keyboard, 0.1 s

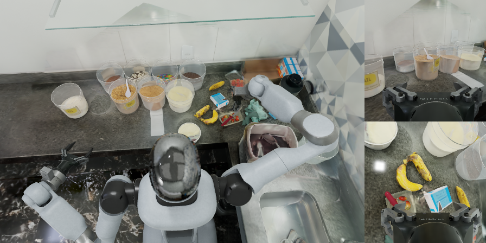R 273 1048 753, -30 88 36, -8 -40 91, 102. L -497 1019 460, 33 26 91, 94 1 -34, 102. Camera 1390, 0 86 51, 100 0 0

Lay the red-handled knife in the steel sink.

R> d3 f6 s10 k2 q6 l6
